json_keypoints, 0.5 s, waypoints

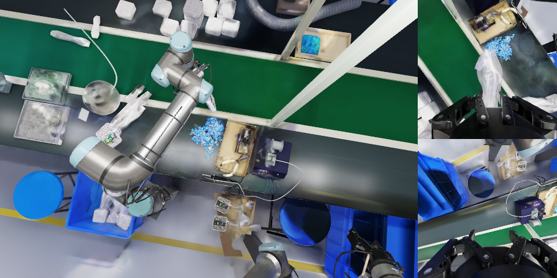R 374 -442 428, 48 1 -87, -1 100 1, 88. L 629 485 301, 0 0 -100, -96 27 0, 40. Camera 271 163 1338, 14 9 -99, 50 -87 0
{"right": {"points": [316.0, -442.8, 532.8, 374.6, -495.6, 427.5, 373.7, -388.0, 428.1]}, "left": {"points": [629.1, 485.1, 420.5, 600.5, 493.1, 300.4, 658.4, 477.1, 300.6]}}

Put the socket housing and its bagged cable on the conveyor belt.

{"left": {"points": [736.8, 541.6, 355.9, 727.3, 543.8, 235.9, 747.0, 539.6, 235.9]}}
